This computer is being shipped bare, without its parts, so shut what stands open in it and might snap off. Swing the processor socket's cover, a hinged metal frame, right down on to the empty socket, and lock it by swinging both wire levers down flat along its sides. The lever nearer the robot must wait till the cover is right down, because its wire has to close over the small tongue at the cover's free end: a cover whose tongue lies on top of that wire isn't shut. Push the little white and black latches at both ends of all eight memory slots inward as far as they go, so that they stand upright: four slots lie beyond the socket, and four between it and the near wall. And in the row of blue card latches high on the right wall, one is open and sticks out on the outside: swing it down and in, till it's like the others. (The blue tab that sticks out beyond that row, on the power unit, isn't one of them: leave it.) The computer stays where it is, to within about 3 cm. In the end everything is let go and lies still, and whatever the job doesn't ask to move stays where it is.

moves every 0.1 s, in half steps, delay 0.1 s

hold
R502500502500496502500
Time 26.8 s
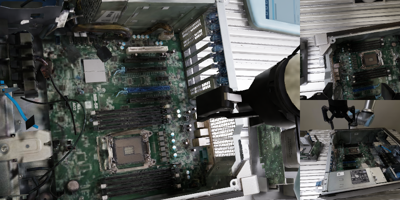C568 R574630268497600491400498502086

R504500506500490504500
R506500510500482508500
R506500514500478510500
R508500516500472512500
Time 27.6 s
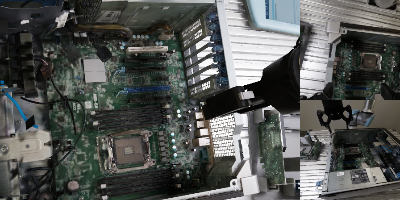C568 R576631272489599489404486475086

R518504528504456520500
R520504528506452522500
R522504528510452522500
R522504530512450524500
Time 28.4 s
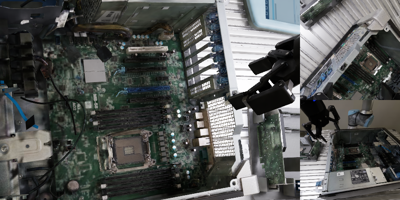C568 R583632282469594487442470424086

R528508530520454524500
R528508530520456524500
R528508528522458524500
R528508526522460522500
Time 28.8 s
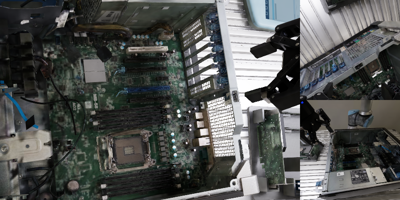C568 R587634288458590487471474408086

R528510524524464520500
R526508524522468518500
R524508522522470516500
R522506520520474514500
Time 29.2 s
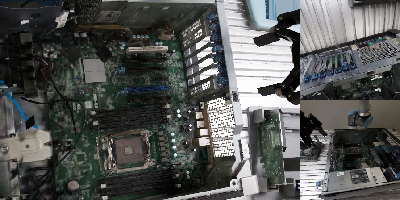C568 R592635292450586489495485401086

R520506518518476512500
R518506514516480512500
R514506512512484510500
R512504508510490506500
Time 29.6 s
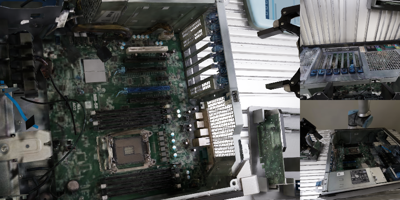C568 R595637295445583491511496401086

R508502506506494502500
R504500504
hold
hold
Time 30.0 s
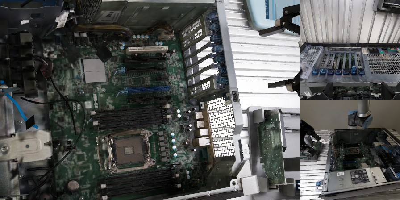C568 R596637295443582492515500401086

hold
hold
R500512502500500500460
R498524500500500500460
R494534500500500502460
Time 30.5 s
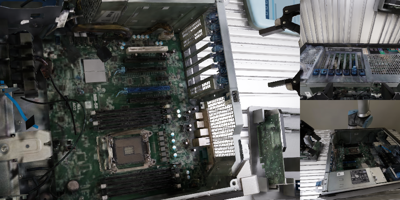C568 R596638296444582492515500401078

R494534498500500502460
R494534500500500500460
R494534498500500500460
R494534498498500500466
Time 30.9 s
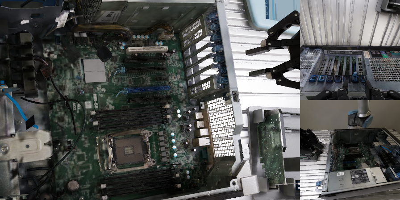C568 R596644296443582492515500401026

R494534498498500500482
R492534498500500500492
R490534498
R492522498
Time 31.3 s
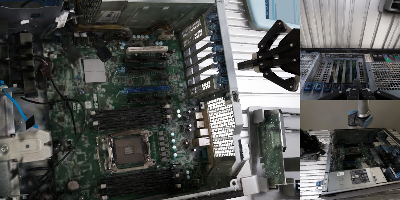C568 R594650296443582492514500401000

R494516498
R492514498
R488516498
R486514498
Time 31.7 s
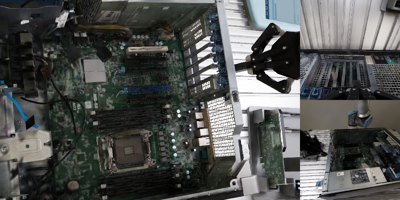C568 R593653296443582492514500401000

R486510498
R490506498
R492502498
R494500498
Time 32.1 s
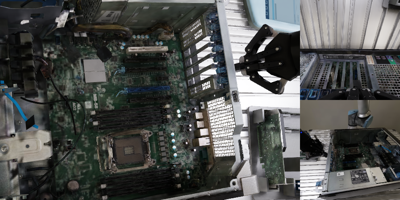C568 R592655295443582492514500401000

R504490500
R514482500
R522454502
R524434502
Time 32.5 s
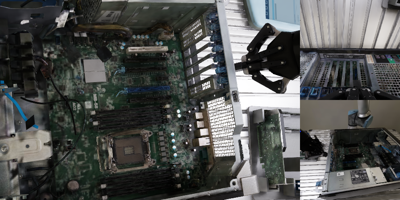C568 R592652296443582492515500401000

R516412502
R510406500
R504438498
R504472498
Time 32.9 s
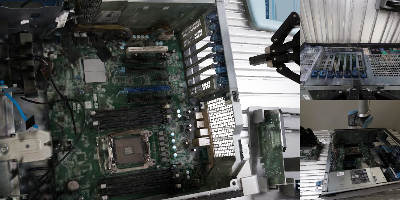C568 R595638296443582492514500401000

hold
hold
R488502498502494498500
R454510492508478492500
R406522480518454484500
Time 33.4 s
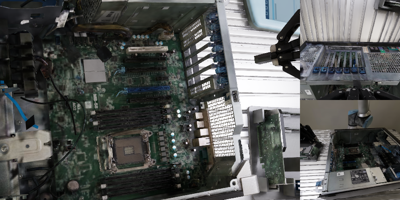C568 R594637296444582491517501401000

R360534464526430478500
R332542446532412474500
R320550426536400472500
R320558406538394472500
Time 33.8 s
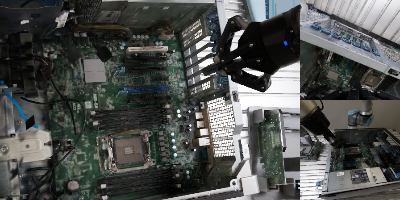C568 R569643288461591484558511419000

R332562390538392472500
R352560382536394472500
R380556384532402474500
R408550396526416478500
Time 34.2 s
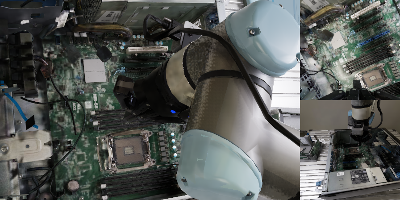C568 R540654268488599490597509476000

R436540416520436482500
R462526444512460488500
R484512476506484494500
R496504494
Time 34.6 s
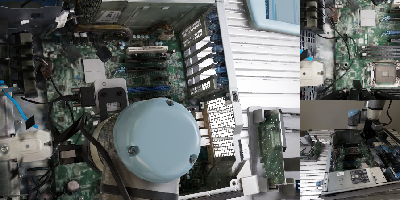C568 R529661254500600500599500514000

hold
hold
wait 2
R500512500
R502524500
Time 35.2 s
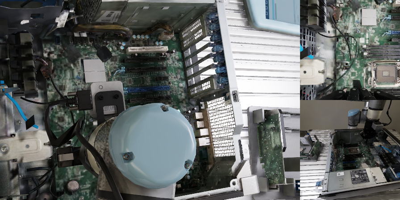C568 R529661254501600500599499514000

R502528500
R512520500
R522516502
R522512502
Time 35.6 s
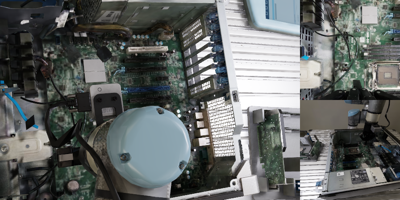C568 R530665254501600500599499514000

R524506504
R526498504
R534496504
R532496504
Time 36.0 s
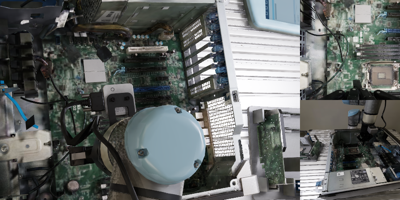C568 R534666255501600500599499514000

R532496506
R532496506
R534496506
R526496504
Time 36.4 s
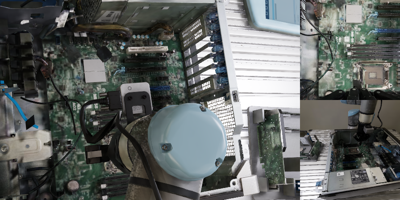C568 R540665256501600500599499514000

R526500504
R526504506
R532506506
R532508504
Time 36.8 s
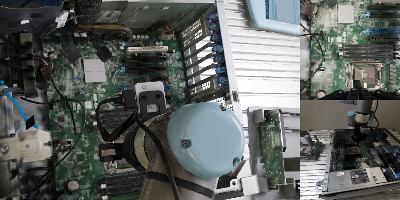C568 R545666256501600500599499514000

R524506502
R520512504
R518514504
R522518504
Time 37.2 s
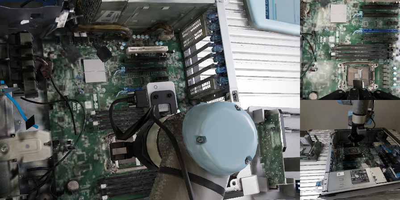C568 R550667257501600500599499514000

R522516502
R520516502
R512510500
R508510502
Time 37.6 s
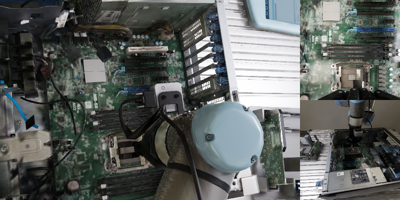C568 R553670258501600500599499514000

R506512500
R508516502
R506516500
R506514502
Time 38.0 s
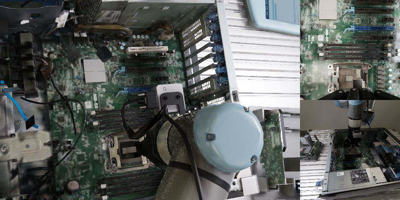C568 R555672258501600500599499514000

R506512500
R506510500
R504510500
R504510500
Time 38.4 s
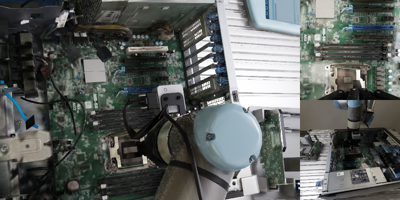C568 R556674258501600500599499514000

R504508500
R504508500
R502504500
R502506500
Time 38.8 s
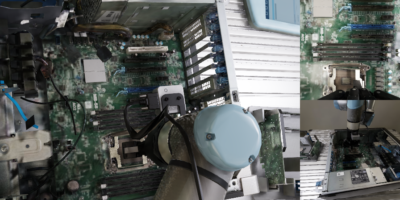C568 R556675258501600500599499514000

R502504500
R502506500
R500506500
R500508500
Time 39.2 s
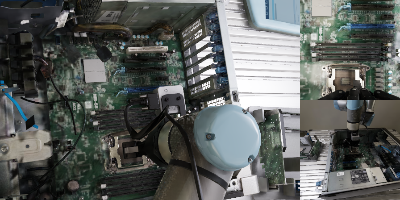C568 R557676258501600500599499514000

R500506500
R500506500
R502506500
R502508500
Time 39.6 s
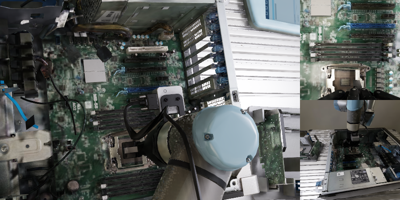C568 R557677258501600500599499514000

R502506500
R500506500
hold
hold
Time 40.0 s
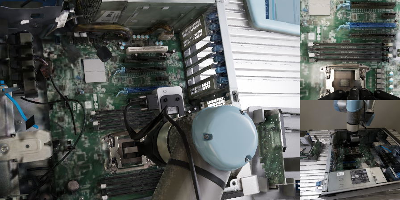C568 R557678258501600500599499514000

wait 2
R500502500
R500504500
R500504500
hold
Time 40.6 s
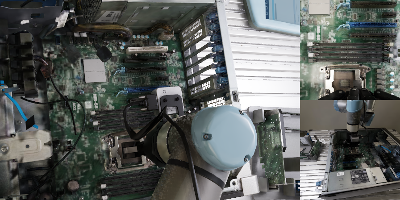C568 R557678258501600500599499514000

hold
R500502500
hold
hold
R500502500
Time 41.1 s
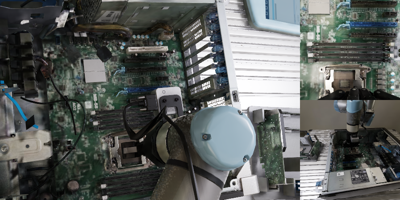C568 R557679258501600500599499514000

hold
hold
hold
R500502500
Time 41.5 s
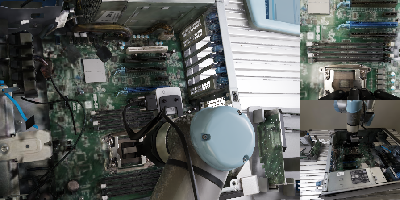C568 R557679258501600500599499514000

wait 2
R500500500
hold
R500498500
R500496500
hold
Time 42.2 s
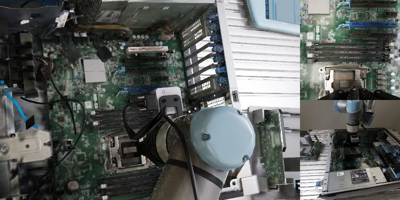C568 R557679258501600500599499514000

R534468504502500484500
R566440506506500470500
R592418500506500458500
R592418492506500460500
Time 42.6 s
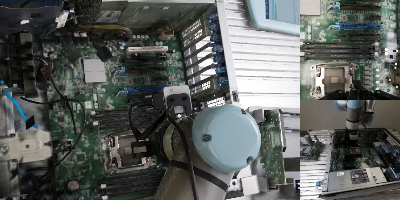C568 R564673258512599502598488514000

R564450482504500474500
R534482476502500488500
R510508470
R510508472
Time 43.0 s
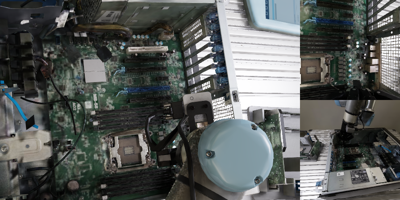C568 R574665255526596504595474514000

R496504480500500502500
R480500490
R466498496500500504500
R466498496500500504500
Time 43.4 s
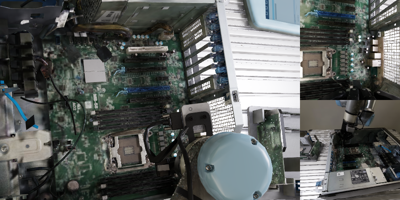C568 R573666252525597503596475514000

R466498496500500506500
R466498496
R466496496500500504500
R476496498
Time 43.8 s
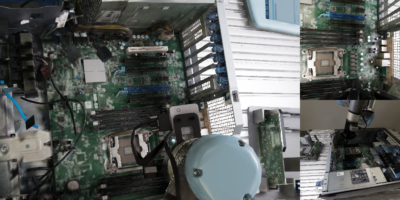C568 R567666251522597503596477514000

R476500496500500506500
R474504498500500508500
R466506496500500510500
R466506496498500508500
